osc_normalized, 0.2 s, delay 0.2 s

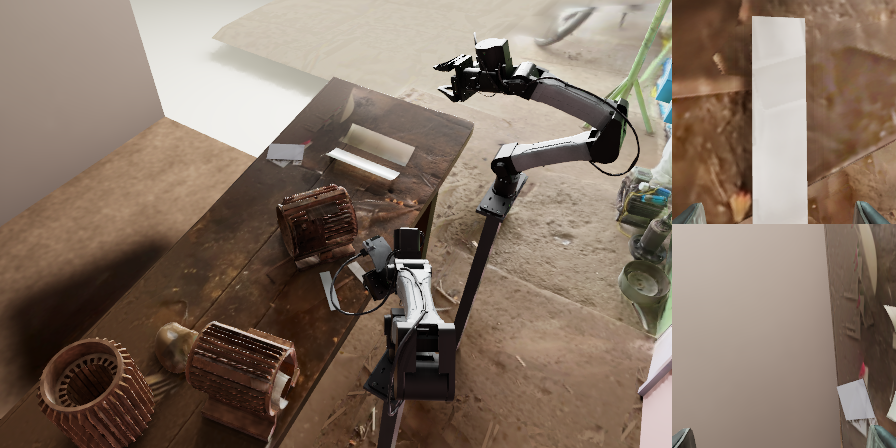R 256 -343 290, 91 -21 -36, -36 5 -93, 59. L 146 182 48, 56 -24 -79, -40 -92 0, 52. Camera -186 859 1093, 37 -56 -75, -84 -54 -1

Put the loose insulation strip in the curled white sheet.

[0.000, 0.000, 0.000, 0.000, 0.000, 0.000, -0.22, 0.078, -0.036, -0.051, -0.006, -0.008, 0.004, 0.09]
